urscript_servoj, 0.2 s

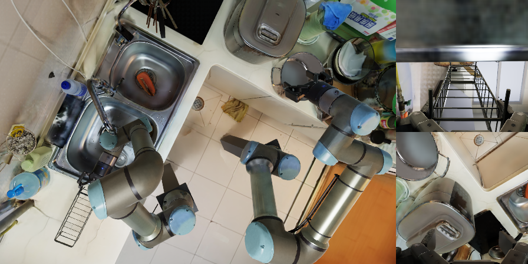R joints 46 -127 110 -96 -71 -42, 374 -315 634, 50 -2 -87, -3 100 -4, 87. L joints 91 -46 116 -53 -39 -191, 229 605 267, -62 76 19, -77 -63 2, 84. Camera 475 197 1552, -14 -13 -98, -40 -90 17
servoj([0.7996, -2.2238, 1.9161, -1.6784, -1.2377, -0.7264]) # right
rq_move(1) # right
servoj([1.5857, -0.8081, 2.0318, -0.9298, -0.6832, -3.3357]) # left
rq_move(10) # left

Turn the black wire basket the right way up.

servoj([1.5996, -0.7971, 2.0232, -0.9749, -0.6805, -3.3376]) # left
rq_move(96) # left
